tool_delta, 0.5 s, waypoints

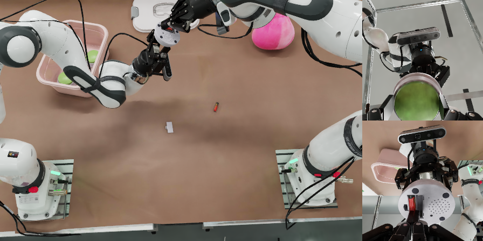R -55 737 633, -81 58 -3, 3 -2 -100, 0. L -60 783 616, 50 -86 3, -19 -7 98, 67. Camera 1195, -1 92 39, 100 1 0

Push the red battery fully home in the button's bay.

R498501496499500499499 L501499501500500500461
